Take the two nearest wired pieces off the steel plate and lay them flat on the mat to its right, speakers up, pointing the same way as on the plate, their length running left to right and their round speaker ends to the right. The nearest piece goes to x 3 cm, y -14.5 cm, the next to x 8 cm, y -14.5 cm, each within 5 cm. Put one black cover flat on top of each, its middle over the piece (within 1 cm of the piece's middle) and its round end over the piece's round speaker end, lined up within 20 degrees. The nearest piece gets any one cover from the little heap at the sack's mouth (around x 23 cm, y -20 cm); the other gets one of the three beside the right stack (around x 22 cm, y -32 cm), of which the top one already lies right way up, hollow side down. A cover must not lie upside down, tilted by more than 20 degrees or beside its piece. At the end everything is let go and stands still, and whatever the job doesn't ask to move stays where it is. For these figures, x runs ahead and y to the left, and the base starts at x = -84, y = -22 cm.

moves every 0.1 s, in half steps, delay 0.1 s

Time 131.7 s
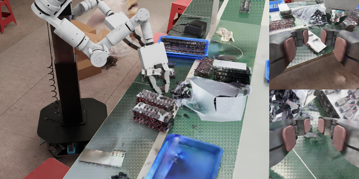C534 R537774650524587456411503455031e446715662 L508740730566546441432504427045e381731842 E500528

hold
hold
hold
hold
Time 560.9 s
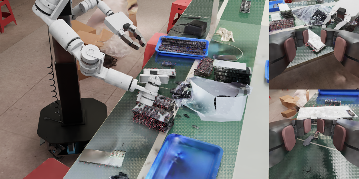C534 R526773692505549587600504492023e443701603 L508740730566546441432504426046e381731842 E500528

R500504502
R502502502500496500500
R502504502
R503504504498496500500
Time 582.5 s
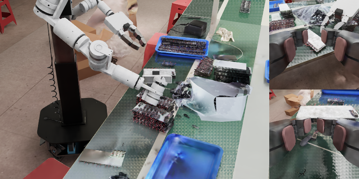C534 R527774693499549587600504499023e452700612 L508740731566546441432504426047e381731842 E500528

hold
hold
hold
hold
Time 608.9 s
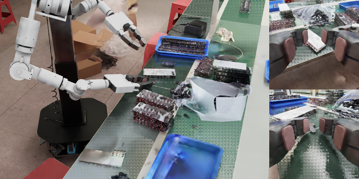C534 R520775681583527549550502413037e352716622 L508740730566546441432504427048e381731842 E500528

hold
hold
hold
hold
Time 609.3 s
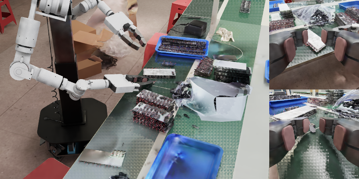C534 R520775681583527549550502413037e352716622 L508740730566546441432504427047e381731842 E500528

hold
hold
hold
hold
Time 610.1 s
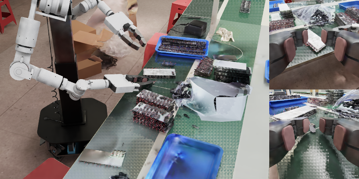C534 R520775681583527549550502413037e352716622 L508740730566546441432504427047e381731842 E500528

R502500502
R503502504
R503500504
R501502504
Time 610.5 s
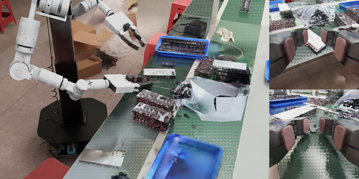C534 R520775681583528549550502413037e352716623 L508740730566546441432504427047e381731842 E500528

R501502504
R501500504
R501502504
R501504504
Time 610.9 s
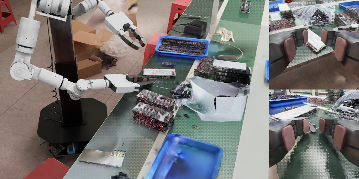C534 R520776681583528548550503413037e353716623 L508740730566546441432504427046e381731842 E500528

R502504502
R500504500
R500504498
hold
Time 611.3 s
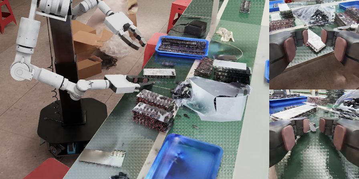C534 R520777682583528548550503413037e353716624 L508740730566546441432504427046e381731842 E500528

hold
hold
hold
hold
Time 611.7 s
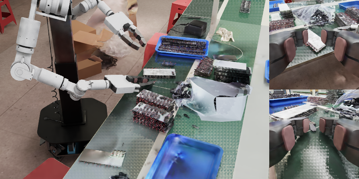C534 R520777682583528548550502413037e353716624 L508740730566546441432504427046e381731842 E500528

hold
hold
hold
hold
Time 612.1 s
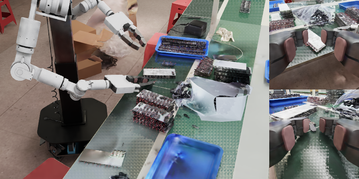C534 R520777682583528548550502413037e353716624 L508740730566546441432504427046e381731842 E500528

hold
hold
hold
hold
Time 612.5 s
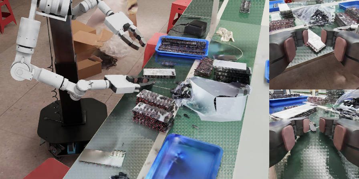C534 R520777682583528548550502413037e353716624 L508740730566546441432504427045e381731842 E500528

hold
hold
hold
hold
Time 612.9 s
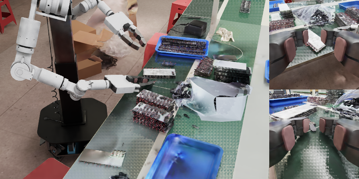C534 R520777682583528548550502413037e353716624 L508740730566546441432504427045e381731842 E500528

hold
hold
hold
hold
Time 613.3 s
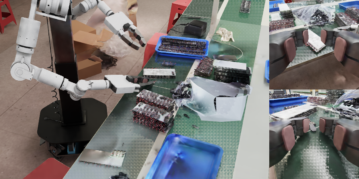C534 R520777682583528548550502413037e353716624 L508740730566546441432504427045e381731842 E500528

hold
hold
hold
hold
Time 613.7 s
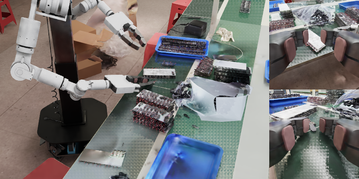C534 R520777682583528548550502413037e353716624 L508740730566546441432504427045e381731842 E500528

hold
hold
hold
hold
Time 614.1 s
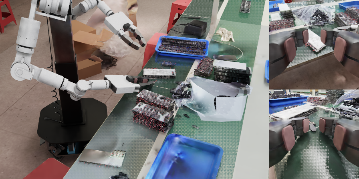C534 R520777682583528548550502413037e353716624 L508740730566546441432504427045e381731842 E500528

hold
hold
hold
hold
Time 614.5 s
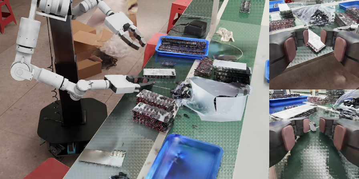C534 R520777682583528548550502413037e353716624 L508740730566546441432504427044e381731842 E500528

hold
hold
hold
hold
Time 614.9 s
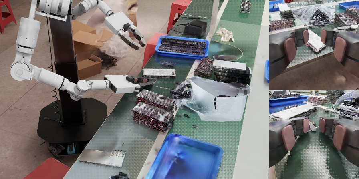C534 R520777682583528548550502413037e353716624 L508740730566546441432504427046e381731842 E500528

hold
hold
hold
hold
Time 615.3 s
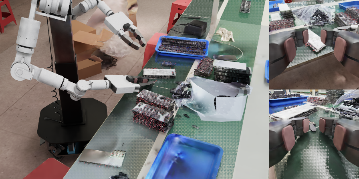C534 R520777682583528548550502413037e353716624 L508740730566546441432504427046e381731842 E500528

hold
hold
hold
hold
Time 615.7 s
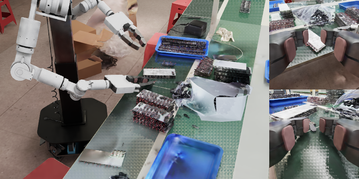C534 R520777682583528548550502413037e353716624 L508740730566546441432504427046e381731842 E500528

hold
hold
hold
hold
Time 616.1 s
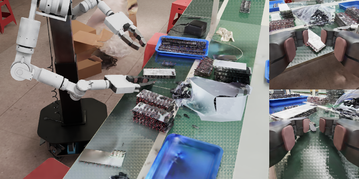C534 R520777682583528548550502413037e353716624 L508740730566546441432504427047e381731842 E500528

hold
hold
hold
hold
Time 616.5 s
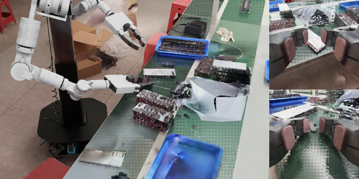C534 R520777682583528548550502413037e353716624 L508740730566546441432504427047e381731842 E500528

hold
hold
hold
hold
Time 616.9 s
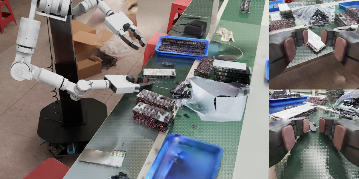C534 R520777682583528548550502413037e353716624 L508740730566546441432504427048e381731842 E500528

hold
hold
hold
hold
